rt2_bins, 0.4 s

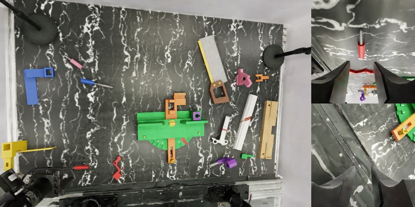R 15 -16 79, 68 50 -54, 73 -52 44, 27. L 159 373 56, 1 -16 -99, 100 1 1, 38. Camera 458 179 723, -6 -18 -98, 2 -98 18

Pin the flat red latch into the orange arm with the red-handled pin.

0 128 128 128 128 128 128 179 128 128 127 128 127 128 146
